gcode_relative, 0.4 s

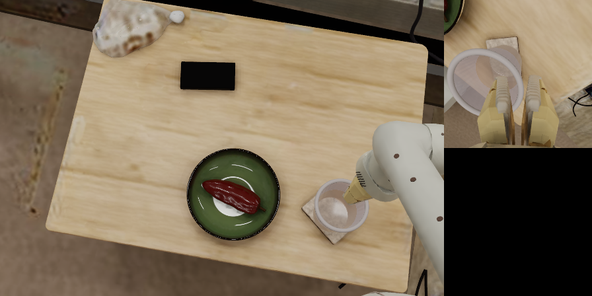R 501 -271 120, -10 10 -99, 70 -70 -14, 34. Camera 237 -45 1233, 26 5 -96, 19 -98 0

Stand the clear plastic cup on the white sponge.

G91 G1 X5.2 Y-22.1 Z58.7 A0.0 B-0.2 C0.0 S34.0
